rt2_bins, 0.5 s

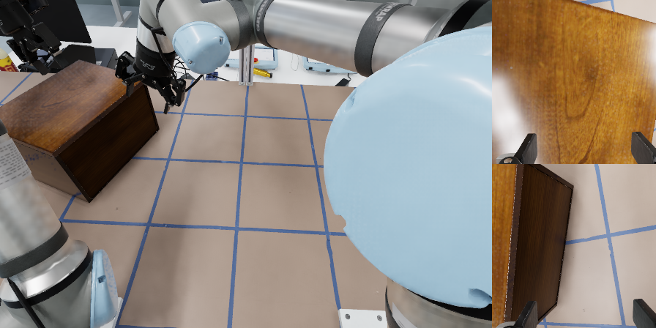R 495 224 269, 9 36 -93, -16 -91 -37, 88. L 623 514 265, -13 -39 -91, -21 -89 41, 88. Camera -33 -22 673, 65 1 -76, 4 -100 3

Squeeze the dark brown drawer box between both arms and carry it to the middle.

0 123 198 118 148 127 112 0 142 160 118 114 129 118 0
